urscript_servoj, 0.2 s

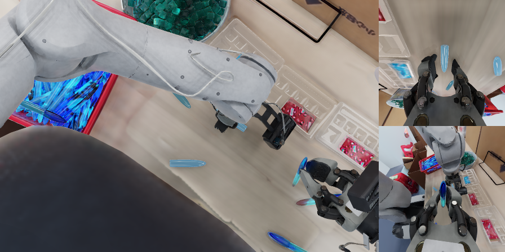R joints 13 -21 -40 -102 -25 -45 -20, 352 -134 243, 8 96 -26, 96 -14 -23, 14. L joints 13 -83 17 -65 26 -23 -59, 397 27 14, 0 0 -100, -100 -1 0, 33. Camera 193 -13 972, 14 10 -98, 60 -80 0
servoj([0.2226, -0.3746, -0.6970, -1.7737, -0.4409, -0.7888, -0.3481]) # right
rq_move(226) # right
servoj([0.2247, -1.4418, 0.2901, -1.1345, 0.4469, -0.4061, -1.0379]) # left
rq_move(185) # left

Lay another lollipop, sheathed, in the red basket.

rq_move(255) # right
rq_move(255) # left
